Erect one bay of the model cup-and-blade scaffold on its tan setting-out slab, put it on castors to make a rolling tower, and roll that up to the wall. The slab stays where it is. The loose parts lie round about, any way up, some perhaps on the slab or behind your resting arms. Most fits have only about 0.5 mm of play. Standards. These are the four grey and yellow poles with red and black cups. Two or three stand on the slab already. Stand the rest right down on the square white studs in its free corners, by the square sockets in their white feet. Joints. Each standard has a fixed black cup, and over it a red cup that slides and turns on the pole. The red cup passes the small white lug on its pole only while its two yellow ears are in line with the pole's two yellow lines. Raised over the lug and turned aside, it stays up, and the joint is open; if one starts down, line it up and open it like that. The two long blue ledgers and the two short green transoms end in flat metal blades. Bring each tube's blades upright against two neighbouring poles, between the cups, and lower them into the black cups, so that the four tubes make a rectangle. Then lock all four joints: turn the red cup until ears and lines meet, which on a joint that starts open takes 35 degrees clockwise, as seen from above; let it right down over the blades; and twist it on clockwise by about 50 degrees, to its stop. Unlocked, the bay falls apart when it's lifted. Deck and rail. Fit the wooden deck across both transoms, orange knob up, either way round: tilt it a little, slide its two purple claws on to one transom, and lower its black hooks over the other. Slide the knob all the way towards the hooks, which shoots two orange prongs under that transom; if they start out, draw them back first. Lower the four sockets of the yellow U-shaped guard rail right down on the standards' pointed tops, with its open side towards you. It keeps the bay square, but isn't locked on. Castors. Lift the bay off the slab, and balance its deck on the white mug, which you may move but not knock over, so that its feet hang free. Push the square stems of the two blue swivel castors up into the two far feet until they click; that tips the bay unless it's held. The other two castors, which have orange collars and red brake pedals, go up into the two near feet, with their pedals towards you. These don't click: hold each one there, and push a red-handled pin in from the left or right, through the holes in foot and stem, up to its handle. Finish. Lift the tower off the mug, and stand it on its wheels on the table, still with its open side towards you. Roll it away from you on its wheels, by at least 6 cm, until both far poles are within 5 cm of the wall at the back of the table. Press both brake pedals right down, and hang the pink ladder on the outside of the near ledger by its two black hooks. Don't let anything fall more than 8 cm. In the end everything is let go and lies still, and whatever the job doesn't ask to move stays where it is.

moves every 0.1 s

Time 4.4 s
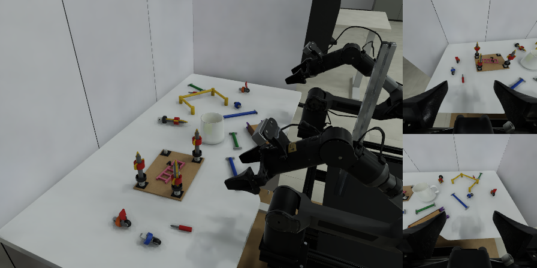C533 R585616527424553537543500590100 L520614384420553529538507592100

R487484510499502499460
R473468519498503498460
R458458525498504498466
R450455528500504499485
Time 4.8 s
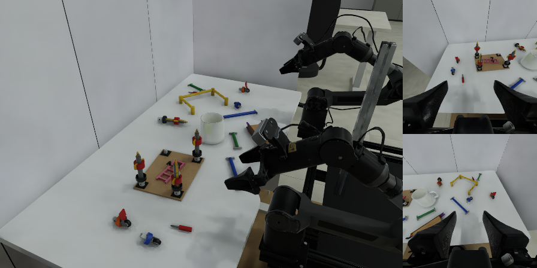C533 R577608532427558536546502589054 L520614384420553529538507592100

R451464523501502500495
R454473519501501500500
R457479516
R470485511
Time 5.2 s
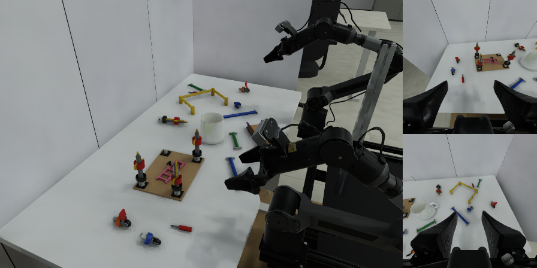C533 R563600538429560537547502588051 L520614384420553529538507592100

R469487508502500500500
R464488507
R456488508
R468490507
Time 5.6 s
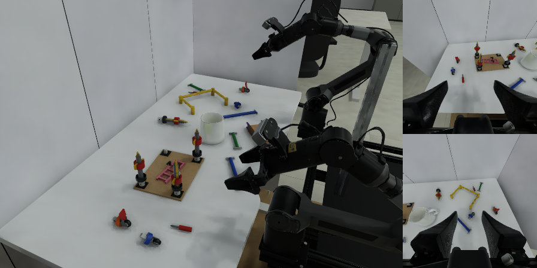C533 R553599540430561537548501588051 L520614384420553529538507592100

R467493505502499501500
R462495503502498500500
R454495503502498500500
R467495502
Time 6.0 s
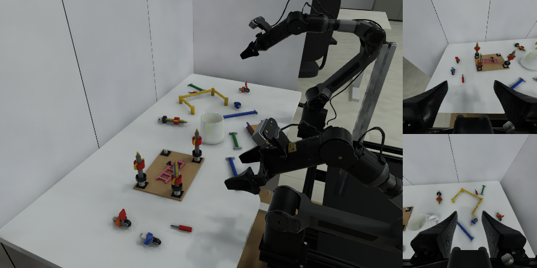C533 R540599541431562537547499588051 L520614384420553529538507592100

R467497501502498501500
R462501499501497500500
R455501498501496501500
R467500499502497501500
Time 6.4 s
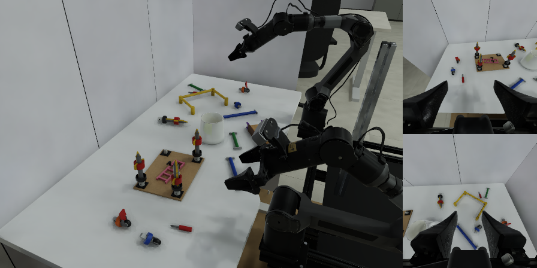C533 R530600541431563535545499589051 L520614384420553529538507592100

R467504497502497501500
R464504495502497501500
R457507494501496501500
R468504495501497501500
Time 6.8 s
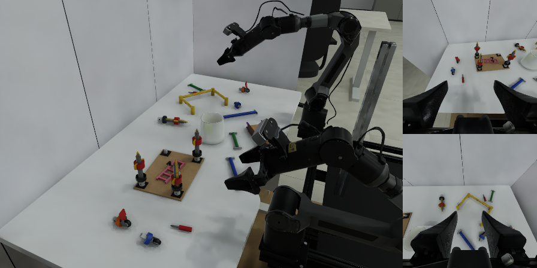C533 R520604540431564534543498590051 L520614384420553529538507592100

R469506494501497501500
R466509492501496501500
R459512490501496501500
R470508492501497501500
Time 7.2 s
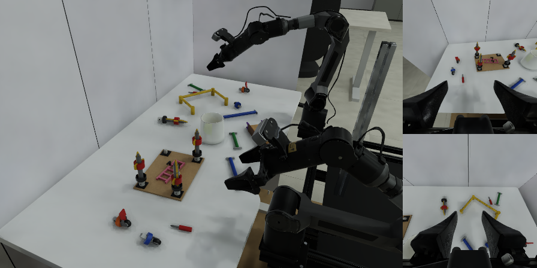C533 R510609538431565532540498592051 L520614384420553529538507592100

R471509491501496501500
R468512489501496501500
R463516487500495501500
R472511490500496501500
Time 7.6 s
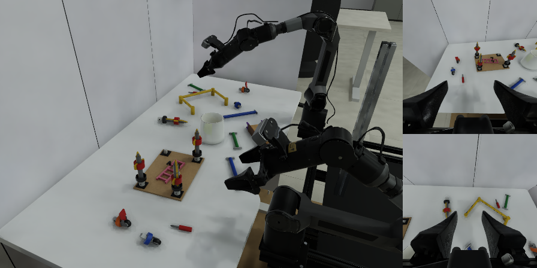C533 R500614535431566529537498593051 L520614384420553529538507592100

R473513489500496501500
R471515487500496501500
R467520483500495501500
R475514487501496501500
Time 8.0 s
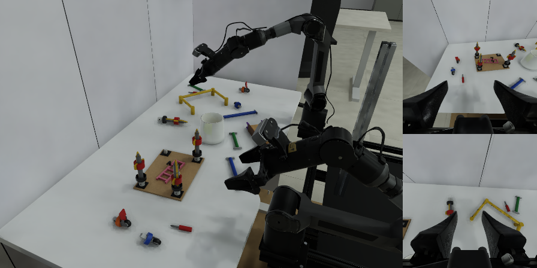C533 R491623531431568526533498594051 L520614384420553529538507592100

R476515486500495501500
R475518485500495500500
R471523482500494500500
R478516486500496500500
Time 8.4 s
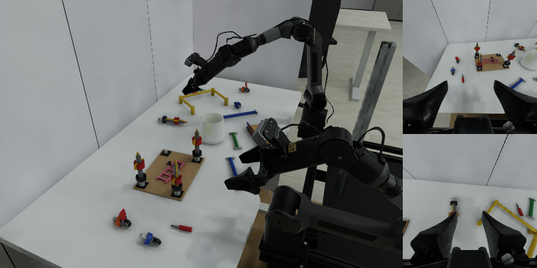C533 R485629527431569523530499595051 L520614384420553529538507592100

R479518485500496501500
R478520483499495501500
R476523481499495501500
R481518484500495500500
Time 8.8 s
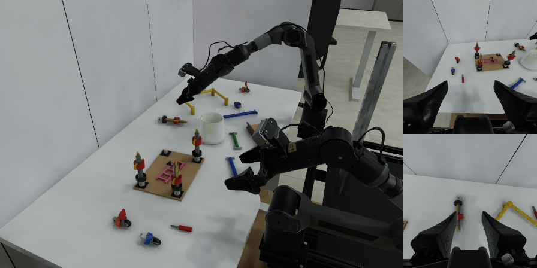C533 R479638522431570519526500597051 L520614384420553529538507592100

R485515486500496500500
R486512487500496501500
R487511488500497501500
R488510489500497501500
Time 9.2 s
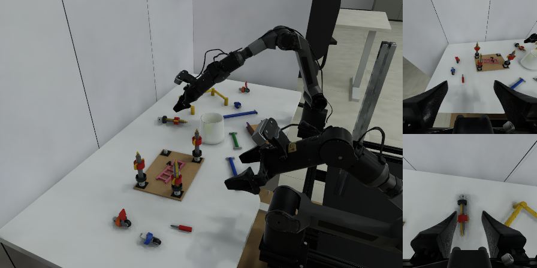C533 R475645519432571516523500597051 L520614384420553529538507592100

R490507491500497501500
R491505492500497501500
R492503492
R492503492
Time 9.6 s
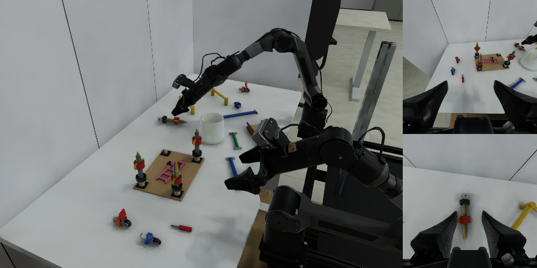C533 R474648517432572515522500598051 L520614384420553529538507592100

R492503492
R492503493500497501500
R493501495
R495499496
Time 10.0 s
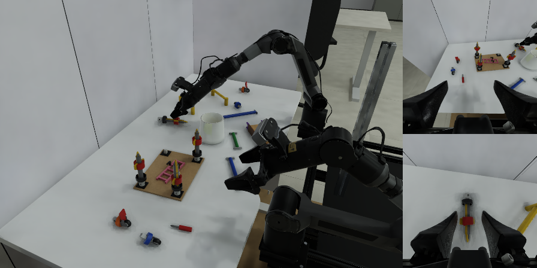C533 R473650515432572514521501598051 L520614384420553529538507592100

R496497497
R496497498
R496497498
R496497498
R497497498
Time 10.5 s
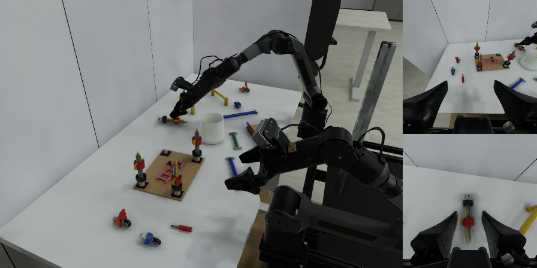C533 R472649515432572514520501598051 L520614384420553529538507592100

R498498499
hold
hold
hold
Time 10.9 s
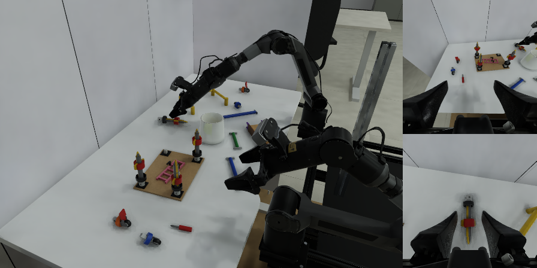C533 R472649515431571513519500598051 L520614384420553529538507592100

hold
R499499499
R498496498499499501500
R499497498
R500498499
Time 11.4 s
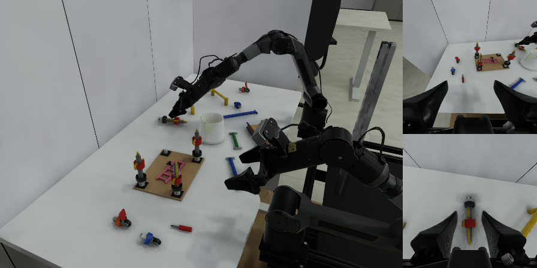C533 R471649514431571512519501598051 L520614384420553529538507592100

hold
hold
hold
R490508503500501501500
R479518505
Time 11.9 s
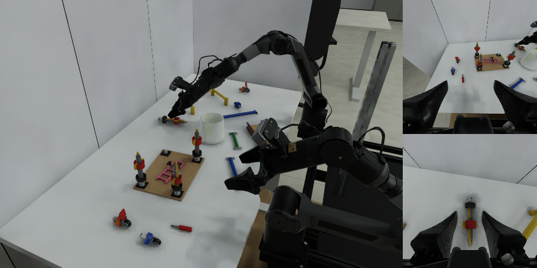C533 R469649514430571512518502598051 L520614384420553529538507592100

R476522506
R479522506501501501500
R483517508
R484513508
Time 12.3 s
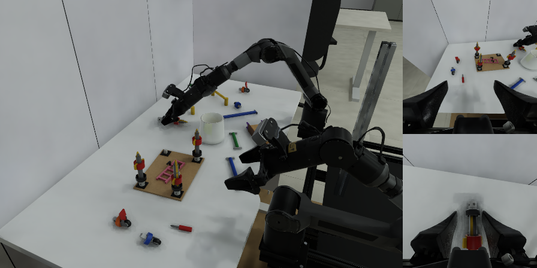C533 R463657514430570512518501598051 L520614384420553529538507592100

R490508507
R495504507
R499501506
R499500505
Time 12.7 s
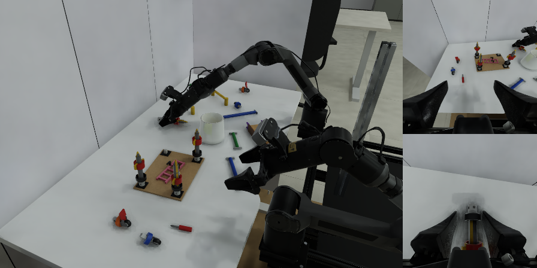C533 R461658515430570512518501598051 L520614384420553529538507592100

R499500505500501500491
R500500505500501500491
R500500504500501500482
R500501503500501500482
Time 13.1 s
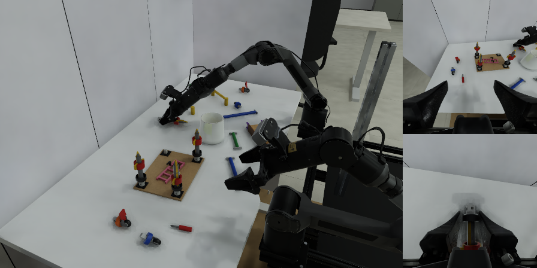C533 R461658516430570513519501598036 L520614384420553529538507592100

R500501501500500500482
R500501501500500500482
R500501501500500500491
R501501500500500500491
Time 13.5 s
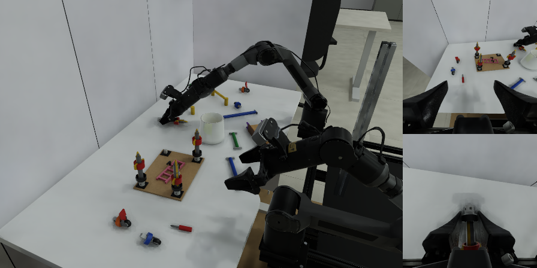C533 R461658516429570513519501598031 L520614384420553529538507592100

R503490499500500499491
R504479498
R506471498
R506462498
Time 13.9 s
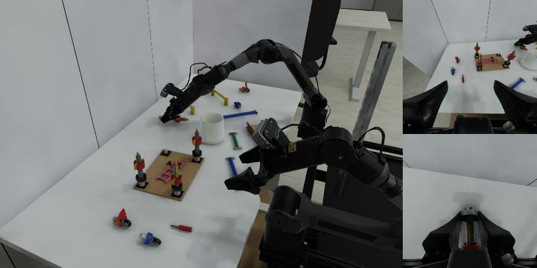C533 R462656516431571513519501598031 L520614384420553529538507592100

R504469497
R502479497
R501488497
R501492497
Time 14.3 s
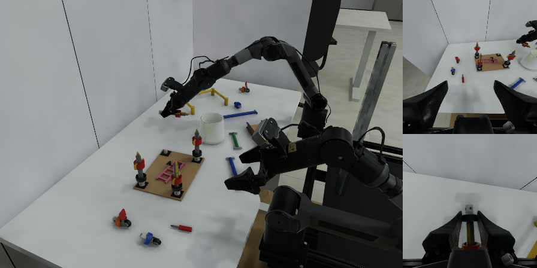C533 R462650516431571513520501598031 L520614384420553529538507592100

R501492497
R500492497
R500493497
R500495498
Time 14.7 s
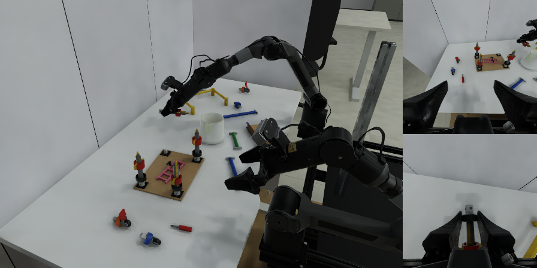C533 R463649516431571513520501598031 L520614384420553529538507592100

R500497498
R500498498
R500499498
hold
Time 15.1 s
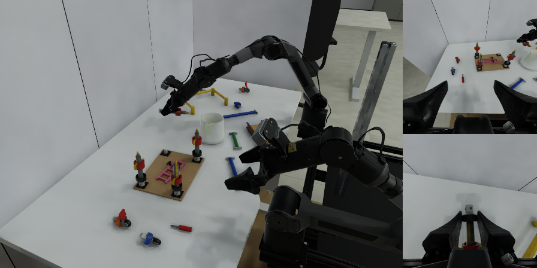C533 R463648516430571513520501598031 L520614384420553529538507592100

hold
hold
hold
R505497494494503499490 L494494513500507502460
R511493487488506497490 L487488525501514505460
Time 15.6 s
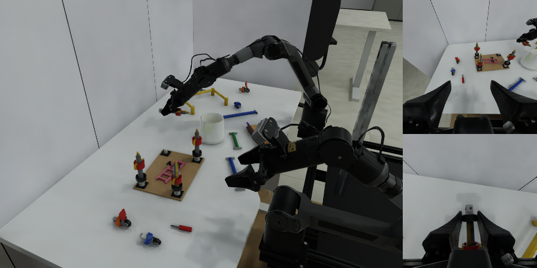C533 R463648515430571513520502598031 L520614384420553529538508592085

R511493487488506496490 L486488526501514505460
R513494484486506495490 L485487532502515505469
R515494484485507494490 L485486536502517505482
R513494486487506495490 L487488533502515505494
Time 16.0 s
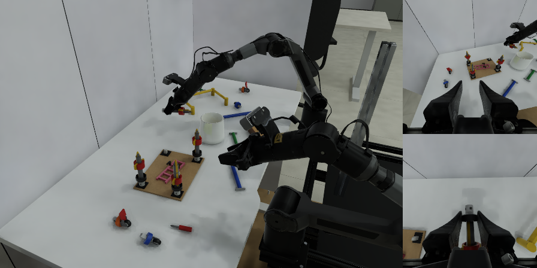C533 R467645510435575507529516594031 L515610393423548542553510584036

R513493485487506496490 L488487535503515506500
R513493484486507496490 L488487538503516506500
R512494486487507496490 L489488536503515506500
R513495486486507495490 L490488538504514506500
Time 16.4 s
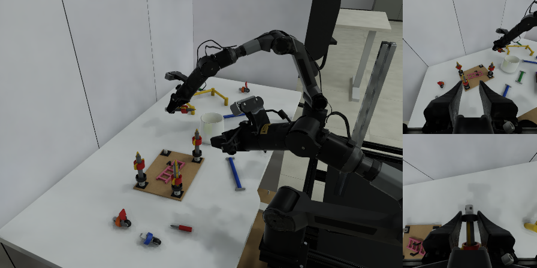C533 R471640505438579499537530588031 L510605406430541558567513573036

R515496485485508494490 L490488541505514507500
R514496485486507494490 L490489541505514507500
R514496485486508494490 L492490542505513508500
R514496485486508494490 L493491544505512508500
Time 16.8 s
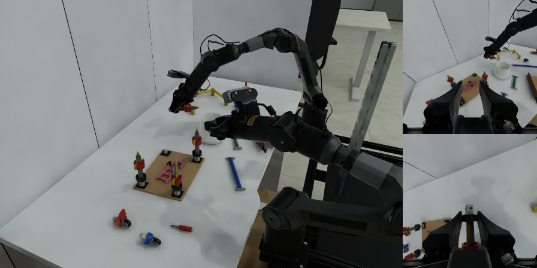C533 R475638500442581492545540580031 L508602419437533570577516561036

R514495485485508495490 L493492546505512508500
R510498490489506496490 L495494531503508506500
R511499489489505496490 L496496531503507507500
R513500488488506495490 L497499536503507508500
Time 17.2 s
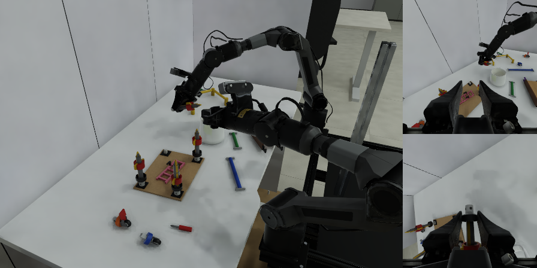C533 R478635496444581486552548571031 L506601430443527578582519554036

R514498486487507494490 L497499544503508510500
R511500489490506495490 L498499531503505507500
R511500489490506495490 L501502530502504508500
R513500488489506495490 L502506534502503509500
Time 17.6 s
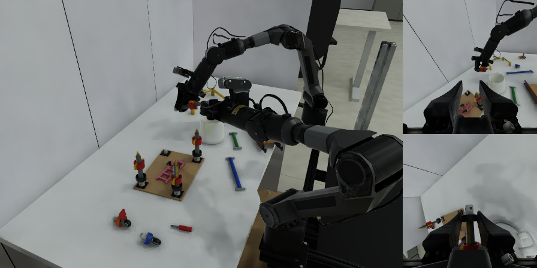C533 R481632492446581480558554561031 L506601442447520583584527547036

R515498486486507494490 L502509541501503512500
R511500490490505495490 L500506527501501509500
R511499489489506495490 L503508524501500510500
R512499489489506494490 L506511524500500511500
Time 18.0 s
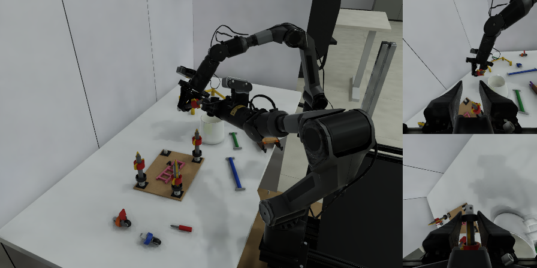C533 R484630489447581474562558553031 L507604451448515584583535544036

R512499488488506494490 L507512524499499512500
R511500489490505495490 L506512520499499510500
R510501490491505495490 L505509515499499509500
R510501491492505495490 L505509511499499508500
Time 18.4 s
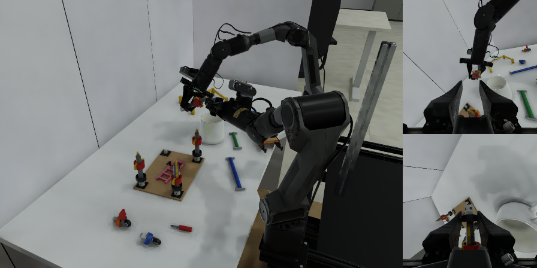C533 R487628485448579467568561541031 L509609459447510584577547543036

R509502492492505495490 L505508509499499508500
R508502493493504496490 L505508507499498507500
R507503494494503496490 L504507506499498506500
R507503495495503496490 L504506505499498505500
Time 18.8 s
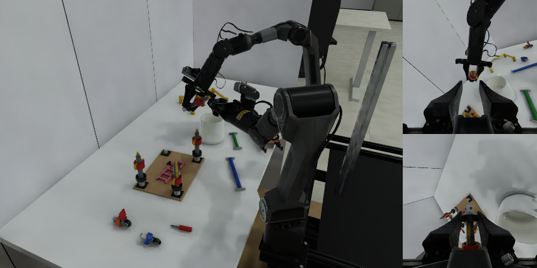C533 R488627483449578464570562535031 L511611462446507584573553543036

R507503495495503496490 L504506505499499505500
R507503495495503496490 L504506505499499504500
R505504496496502497490 L502504503
R504505498498502497490 L501503501
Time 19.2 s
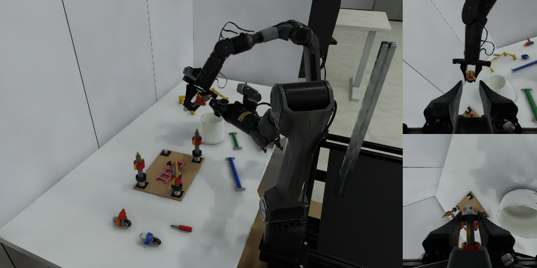C533 R489626481449577462572562531031 L512612463445506583570557542036

R503506499
R503506500
R503506501
R503506501
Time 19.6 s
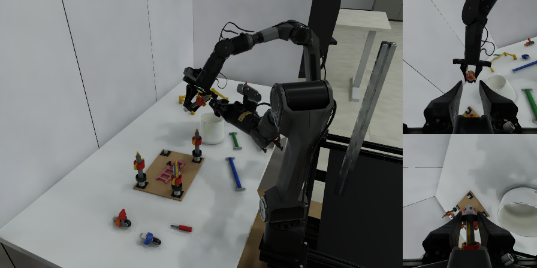C533 R490626481450577462573562530031 L512612463445506583570557542036

R502505501
R501503501
R501502500
R501502500
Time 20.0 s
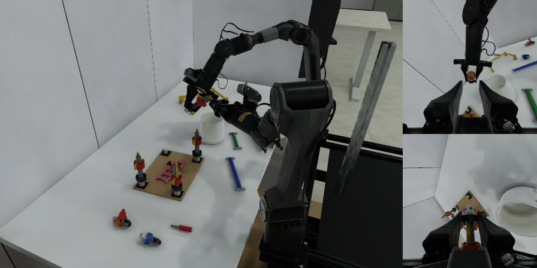C533 R490627481450578462574561529031 L512612464445505583570557543036

hold
hold
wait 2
L494500511
L489501519
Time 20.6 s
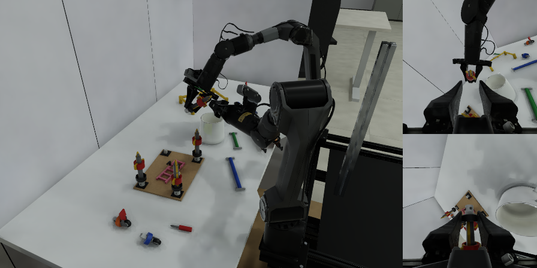C533 R490627481450578462574561529031 L511614465444507583570558542036

L486499524
L490496521
L492496518
L493496516
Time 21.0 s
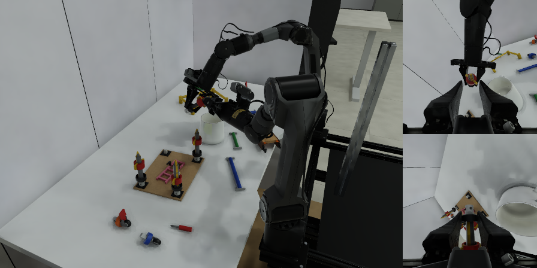C533 R490627481451578462574561529031 L508614470443506582569558543036

L493497515
L495497512
L496496510
L496496510
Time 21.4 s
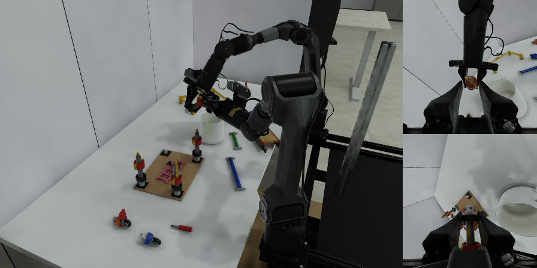C533 R490627481451578462574561529031 L505614473444506582569558543036

L495496511
L495496511
L496496510
L497496507
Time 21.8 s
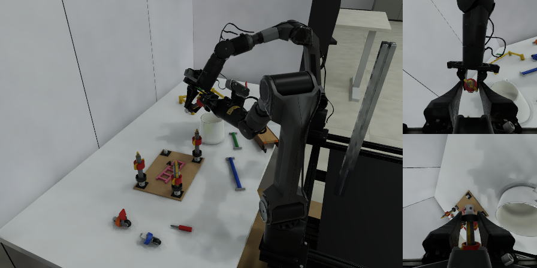C533 R490627481451578462574561529031 L504615475444506582570557543036

L498496505
L499496504
L500496504
L500496504501501500491
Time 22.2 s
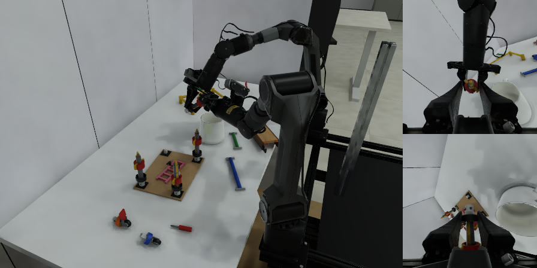C533 R490627481451578462574561529031 L504614476444506583570557543034

L500497503501501500491
L500499501501501500482
L500499500500500500482
L500500500500500500486
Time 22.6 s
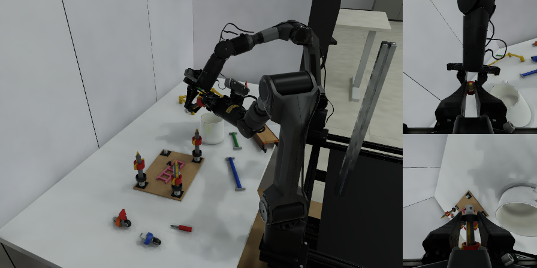C533 R490627481450578462574561529031 L504614476445506583570557543015

L499500500500500500489
L499500499500499500494
L500500500500500500494
L499500500500500500494
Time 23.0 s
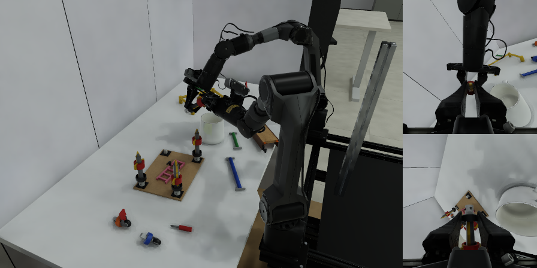C533 R490627481450578462574561529031 L504614476445506583570557543015

hold
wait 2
R500500500500500500520
R500500500500500500520
R500500500500500500513
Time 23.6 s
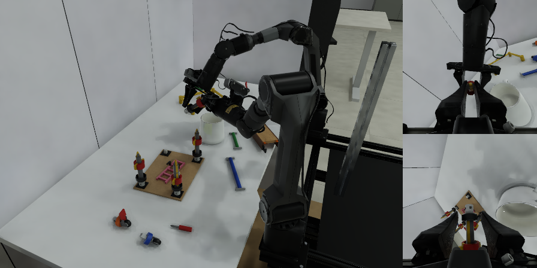C533 R490627481450578462574561529048 L504614476445506583570557543015

hold
L501498500
L501499500
L501499500
R507490506
R513480512
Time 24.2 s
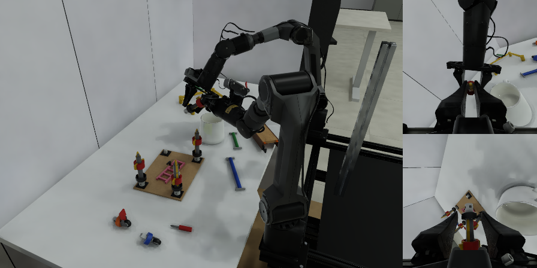C533 R491627481450578462574561529049 L503614476445506583570557543015

R519472516
R521469519
R515481515
R509492510
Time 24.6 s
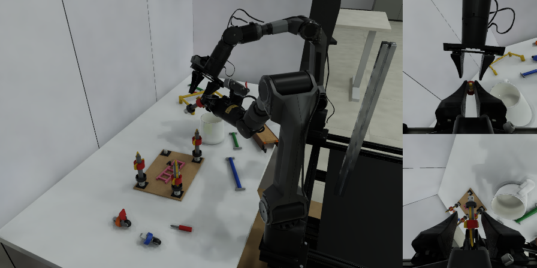C533 R496616485450577461572562530049 L503614476445506583570557543015

R504500505
R502502504
R501502504
R501501504
R501501503
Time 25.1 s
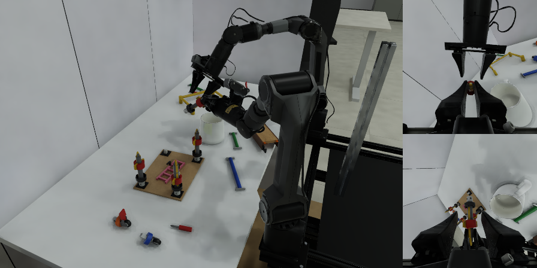C533 R497616485450578461573562530049 L503614476444506583570557543015

R501501502
hold
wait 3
L487507501495497495490
L473513502491495491490
